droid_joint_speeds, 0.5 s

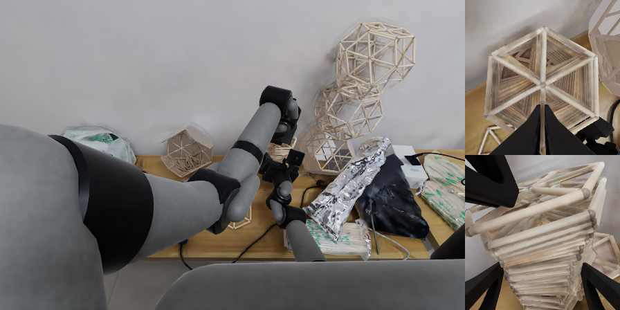R joints 18 -7 -7 -86 10 -13 0, 602 -96 79, 99 2 -10, -2 -93 -38, 71. L joints -21 -23 -21 -70 -3 72 1, 614 -96 152, 42 -22 -88, -47 -88 0, 4. Torso joints 628. Base. Camera 63 63 658, 69 -1 -72, -2 -100 0

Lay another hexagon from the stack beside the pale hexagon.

[0.00, 0.00, 0.00, 0.00, 0.00, 0.00, 0.00, 0.24, -0.02, 0.00, 0.00, -0.08, 0.01, 0.08, 0.01, 1.00, 0.000, 0.000, 0.000, 0.000]
